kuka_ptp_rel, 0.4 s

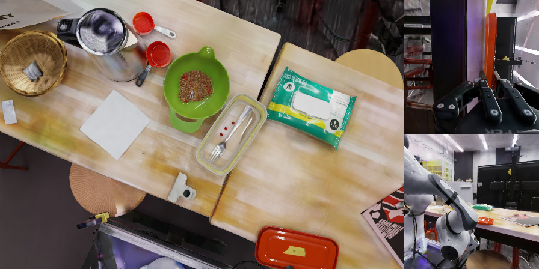R joints 15 -41 -120 -149 50 114 -63, 208 -327 3, 99 17 -1, 1 0 100, 18. Camera 456 36 991, 4 1 -100, 34 -94 0

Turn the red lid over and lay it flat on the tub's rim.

PTP_REL {A1 0.19, A2 0.04, A3 -0.10, A4 0.03, A5 0.14, A6 -0.12, A7 0.11}
GRIP(0.3)
